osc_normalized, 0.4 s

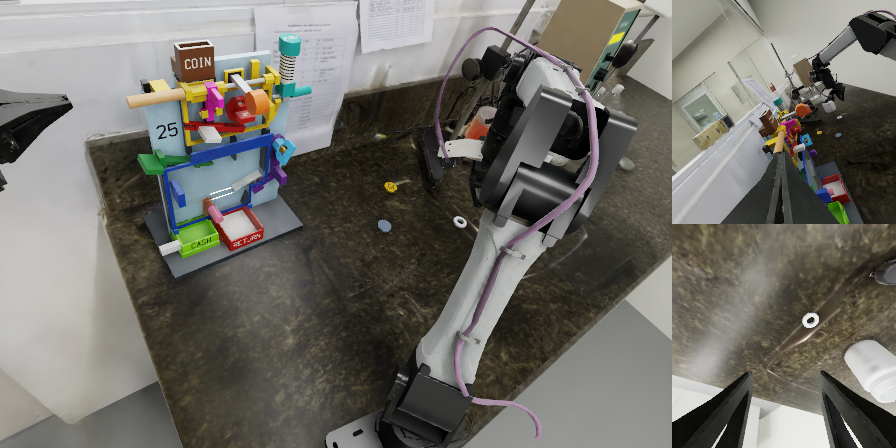R 293 -558 150, -5 -17 -98, 73 -68 8, 54. L 363 76 343, 23 -96 14, -83 -27 -48, 0. Camera -34 6 597, 54 -41 -74, -41 -89 20

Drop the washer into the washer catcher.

[0.072, -0.191, -0.251, -0.060, 0.124, 0.050, -0.20, 0.000, 0.000, 0.000, 0.000, 0.000, 0.000, 1.00]
